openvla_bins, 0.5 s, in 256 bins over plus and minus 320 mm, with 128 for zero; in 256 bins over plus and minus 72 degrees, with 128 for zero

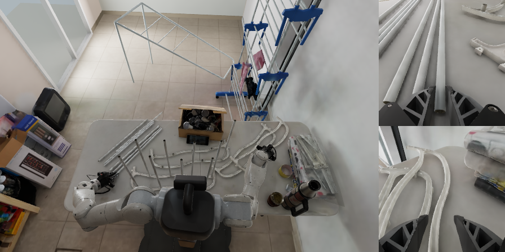R 573 173 1467, 59 -18 79, 70 59 -39, 36. L -510 337 1419, 48 -20 85, 80 51 -33, 12. Camera 1379, 1 -56 -83

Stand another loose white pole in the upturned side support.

128 128 128 128 128 128 111 128 115 108 128 128 128 0
